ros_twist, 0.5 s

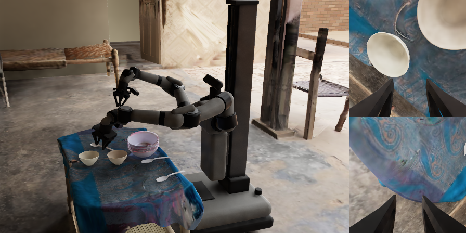R 474 -360 154, 27 27 -92, 66 65 38, 31. L 640 94 116, 25 -27 -93, -60 71 -37, 39. Base. Camera 788 1733 846, -28 -90 -34, -95 30 0

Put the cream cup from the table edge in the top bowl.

right_twist: {linear: {x: 0.000, y: 0.000, z: 0.000}, angular: {x: 0.00, y: 0.00, z: 0.00}}
right_gripper: {position: 0.032}
left_twist: {linear: {x: 0.017, y: -0.006, z: -0.025}, angular: {x: 0.02, y: 0.02, z: 0.00}}
left_gripper: {position: 0.041}
cmd_vel: {linear: {x: 0.000, y: 0.000}, angular: {z: 0.000}}
